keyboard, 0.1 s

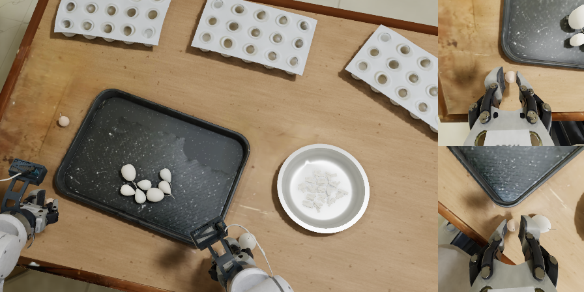R 7 1058 133, -28 83 49, 87 0 50, 23. L -379 1064 246, 14 82 56, 97 0 -24, 23. Camera 1111, 0 94 33, 100 0 0

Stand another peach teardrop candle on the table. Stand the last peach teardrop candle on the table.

R> d2 f6 s7 x11 L> a3 f5 s4 x9
